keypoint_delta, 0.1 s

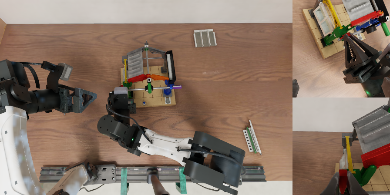R -89 611 247, -6 16 98, 100 2 6, 8. L -197 517 192, 60 70 40, 80 -49 -34, 92. Camera 784, 0 94 33, 100 0 0

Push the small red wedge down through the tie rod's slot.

R501504498513501501497500499 L500500500504498498497502502
